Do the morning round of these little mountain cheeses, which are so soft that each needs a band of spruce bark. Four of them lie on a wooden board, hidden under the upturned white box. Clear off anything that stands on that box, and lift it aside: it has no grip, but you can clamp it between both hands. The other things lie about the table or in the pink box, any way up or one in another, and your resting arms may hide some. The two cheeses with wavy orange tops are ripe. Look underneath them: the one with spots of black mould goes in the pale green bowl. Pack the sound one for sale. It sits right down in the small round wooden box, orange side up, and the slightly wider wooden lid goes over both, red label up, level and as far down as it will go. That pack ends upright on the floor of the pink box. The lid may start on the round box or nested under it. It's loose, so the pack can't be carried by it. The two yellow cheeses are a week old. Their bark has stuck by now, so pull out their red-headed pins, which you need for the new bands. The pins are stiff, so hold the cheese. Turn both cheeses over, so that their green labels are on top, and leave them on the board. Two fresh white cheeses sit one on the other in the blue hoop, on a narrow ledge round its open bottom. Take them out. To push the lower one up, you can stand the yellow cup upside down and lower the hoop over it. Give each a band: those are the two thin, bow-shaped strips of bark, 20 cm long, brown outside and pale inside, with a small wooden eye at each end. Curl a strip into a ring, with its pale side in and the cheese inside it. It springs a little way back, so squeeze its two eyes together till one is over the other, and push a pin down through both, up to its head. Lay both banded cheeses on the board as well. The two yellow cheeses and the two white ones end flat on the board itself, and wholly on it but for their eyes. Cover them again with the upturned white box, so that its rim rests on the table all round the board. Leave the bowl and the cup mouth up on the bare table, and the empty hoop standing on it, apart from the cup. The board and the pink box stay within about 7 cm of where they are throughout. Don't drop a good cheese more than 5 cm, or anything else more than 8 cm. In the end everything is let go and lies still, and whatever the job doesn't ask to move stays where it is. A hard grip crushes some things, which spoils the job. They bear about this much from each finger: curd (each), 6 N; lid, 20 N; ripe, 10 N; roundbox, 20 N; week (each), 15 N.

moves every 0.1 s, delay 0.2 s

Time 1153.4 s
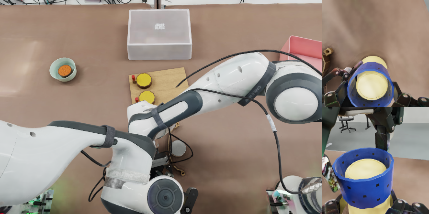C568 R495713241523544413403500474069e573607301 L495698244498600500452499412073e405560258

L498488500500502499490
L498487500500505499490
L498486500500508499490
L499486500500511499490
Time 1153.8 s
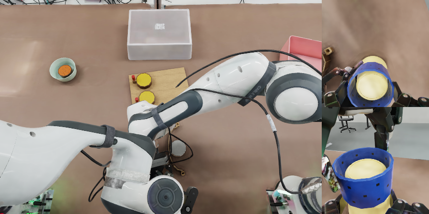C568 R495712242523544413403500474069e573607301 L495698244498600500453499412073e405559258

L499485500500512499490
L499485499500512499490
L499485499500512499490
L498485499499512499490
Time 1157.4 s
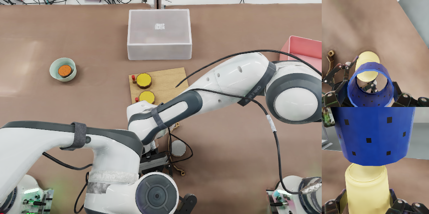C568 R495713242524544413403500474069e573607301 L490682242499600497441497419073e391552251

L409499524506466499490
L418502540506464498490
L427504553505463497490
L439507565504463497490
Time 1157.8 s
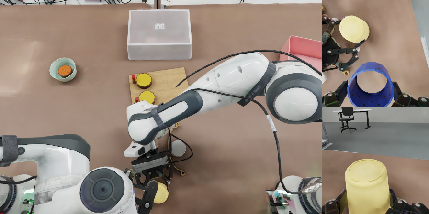C568 R495712242524544413403500474069e573607301 L464682244496600496468495405073e372547237

L449509572503464497490
L459511575502465498490
L466513576502467498490
L470514576501468499490
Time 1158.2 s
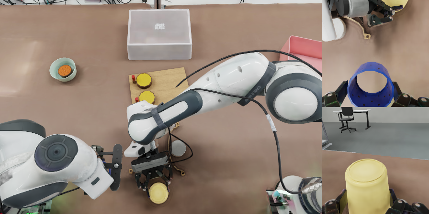C568 R495712242523544413403500474069e573607301 L444684264497600499502499400073e359547228

L471515577501469500490
L471518577501469501490
L472520578500469501490
L473522578499470501490
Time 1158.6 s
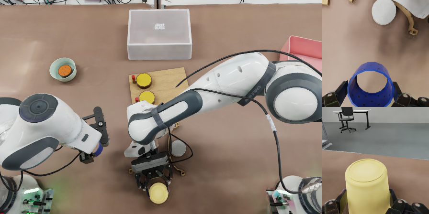C568 R495713242523543413403500474069e573607301 L431687290500600500538500407073e363547231

L476522579498470501490
L478523581498469501490
L479524583498469500490
L481526578498468500490
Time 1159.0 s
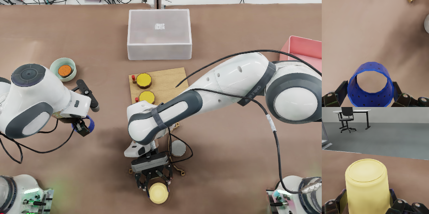C568 R495713242523543413403500474069e573607301 L421691309499600500561501421073e368546241

L482528574499467501490
L486530564499473501490
L489530556499479501490
L494532541499486501490
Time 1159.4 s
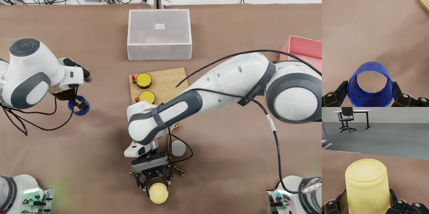C568 R495713242523543413403500474069e573607301 L412695330500600499583500444073e371548258

L497533531499490501490
L501533520500493502490
L503533514500496502490
L503529511501498502490
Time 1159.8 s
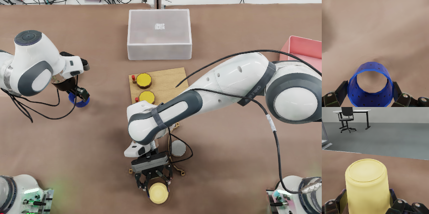C568 R495713242523543413403500474069e573607301 L409702340501600498590498457073e372551270

L503525509
L502519509
L502514509
L503510509
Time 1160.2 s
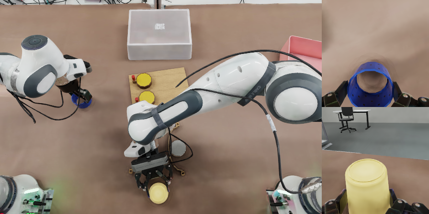C568 R495713242523543413403500474069e573607301 L409708341501600498591499458073e373554276

L503509509
L503508508
L503509508
L502509507
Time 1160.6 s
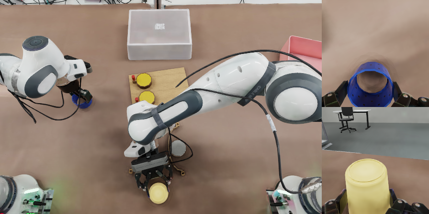C568 R495713242523543413403500474069e573607301 L409709341501600498591499458073e374554278

L502509507
L502509507
L502509507
L502509507
L503509506
L504507505
L503505503
L502502501
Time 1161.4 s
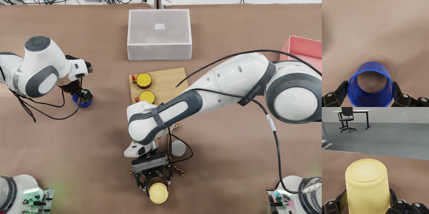C568 R495713242523543413403500474069e573607301 L409710343499600499591500459073e374555279

hold
L499497500
L499497500
L499497500
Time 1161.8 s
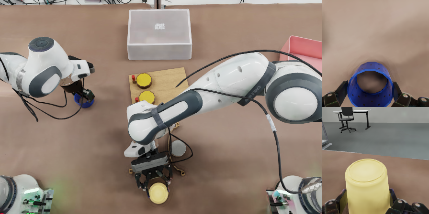C568 R495713242523543413403500474069e573607301 L410712343499600498591500459073e375556281

L499497500
L499497499
L499497499
L499497499
L499497499
R500497500 L499497499500500500514
R500494500 L499497499500500500511
R500492500 L499497499500500500511
R501490500 L499497499500500500509
R502485500500499499460 L499491499
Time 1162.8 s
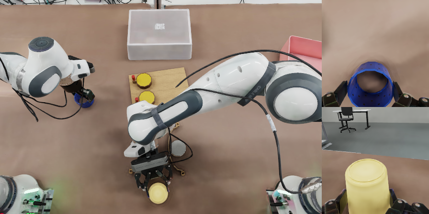C568 R495713242523544413403500474069e573607301 L410712343499600499591500459080e375556281

R503480501500499499460 L499486499
R501470511503498502460 L500472500498500498500
R499461522507498505490 L502459499496501497500
R497459537515497512490 L513448503491504491500
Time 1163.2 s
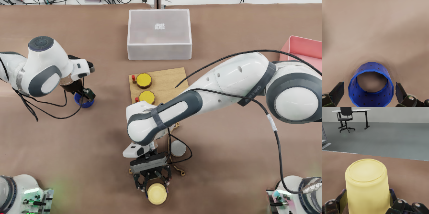C568 R493711241522544413403499475069e574605301 L410710344499600499591500459084e375555279

R498461548522495517490 L523441508488507486500
R500466558530493522490 L532442512482510479500
R503470564534491524490 L538447516477513474500
R503472571536490525490 L546450521473514469500
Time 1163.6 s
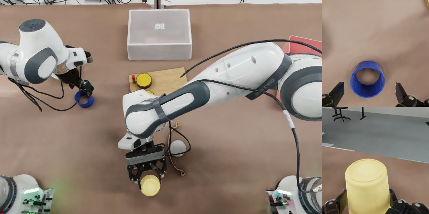C568 R487703250514555418403490477069e578597300 L414698345506599491590490457084e373553275

R503473577537490525490 L553453527471515467500
R501473581537490525490 L560457532470515465500
R500473583536491525490 L564460535470515464500
R499473584536491524490 L563465533470514463500
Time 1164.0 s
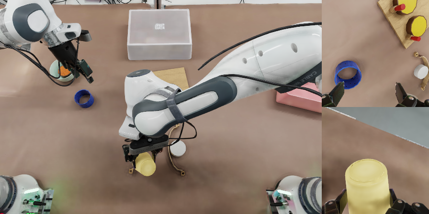C568 R480695274495583445410473466069e586579294 L425678350529587461576454454084e371557283

R497473583536491524490 L559468531471514463500
R496472582536491523490 L554471527476511467500
R495472582536491523490 L551472525480509471500
R495472583537492522490e517486493 L547478516485507476500
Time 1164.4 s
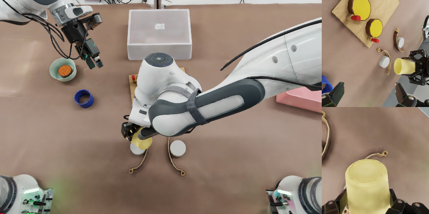C568 R474689296474592471419463454069e593571290 L439669355542565436557427462084e371570301

R494472583537492522490e511493498 L543483507489505480500
R493472579535493521490 L534487502493502485500
R491474575532494520490 L526490499496501489500
R489476565528495518490 L517488500497500492500
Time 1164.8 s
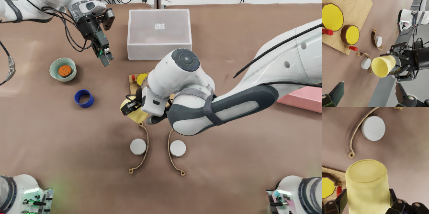C568 R469680324447584505434462435069e596569290 L451667357546546424539413471084e372587314

R486479555526495515490 L511486502498499493500
R484483541521495511490 L509485503498499493500
R483485533518495508490 L508486503498498493500
R482487527515495506490 L508486503498499493500
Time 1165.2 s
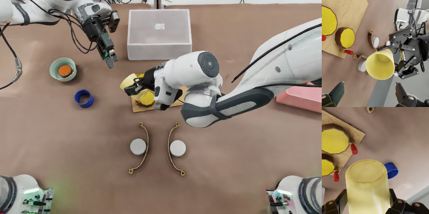C568 R468676341433571522441467426069e593571290 L454668356546545423538412472084e374589315

R484488526513496505490 L508486503498499493500
R488490521510496502490e483509496 L507486503498499493500
R490493515508497500490e487505495 L507486503498499493500
R492493511506498499490 L507487503498499493500
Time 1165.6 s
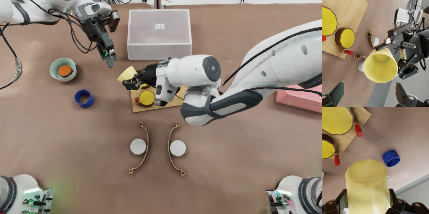C568 R465673348426561528446470421069e588574290 L454668357546545423538412471084e374589315

R491492508505498498490 L507487502498499493500
R492492505504498499490 L507487502498499493500
R493492506504498498490 L507487502498499493500
R494493506504498498490 L507487502498499493500
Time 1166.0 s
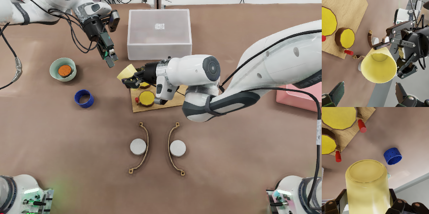C568 R465673349426560529446472421069e586575290 L454667357546545423538412471084e374589315

R494493506504498498490 L507487502498499493500
R494493506504498498490 L506489503498499494500
R494493506504498498490 L504493503499499495500
R494493506504498498490 L501497502499499496500
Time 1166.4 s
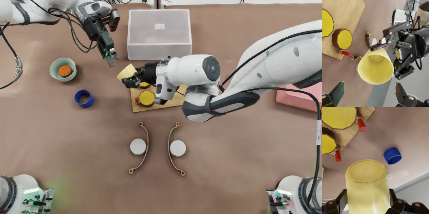C568 R465673349425560529446472421069e586575290 L455666357548543423536411473084e374589315

R495495506504499498490 L500499502499500497500
R497498505503500498490
R499500502
hold
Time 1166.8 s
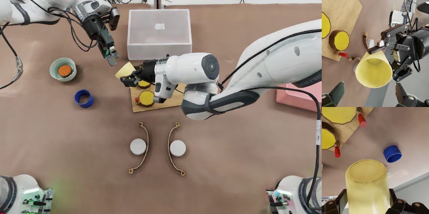C568 R464671350425559530447474419069e586575289 L455664357549541423535410474084e373589315

hold
R501501502
R501501502
R501500502
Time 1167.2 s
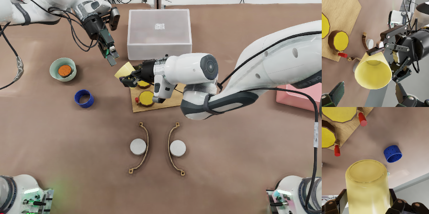C568 R463671350425559530447475419069e585575289 L456664357549541423534410474084e373590316

hold
hold
hold
L505501496
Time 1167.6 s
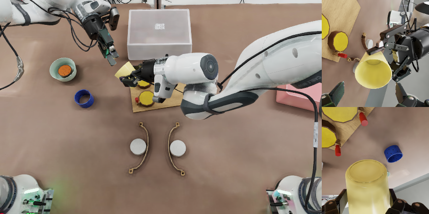C568 R463671350426560530447475419069e585575289 L456664357549540423533409474084e373591316

L508503493501500501500
L513506490
L516509487
L516511487
L514512487502499503500
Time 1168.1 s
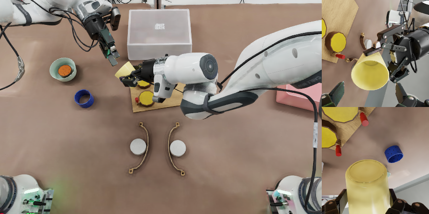C568 R463672350426560530447476419069e585575289 L458664356549539422531409474084e373591316

L512511488502499503500
L510510489502499502500
L508509489501498502500
L505508491501498502500
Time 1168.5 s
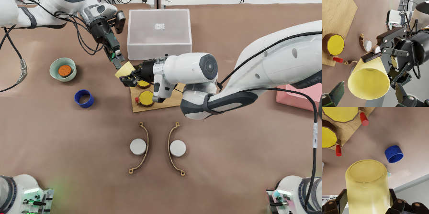C568 R463672351426560530447475419069e585575289 L461666354549539422532409474084e375591316

L505508491502499502500
L506508491502499503500
L506507491502499502500
L504506492502499502500
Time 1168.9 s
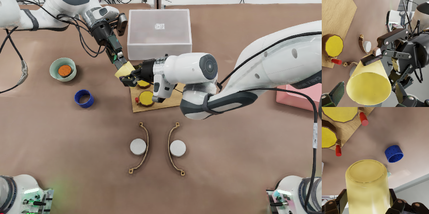C568 R463672351426560530447475419069e585575289 L463667352549539422532409474084e375591316

L502505493502499502500
L501505494502499503500
L501505495502499502500
L500503495502499502500
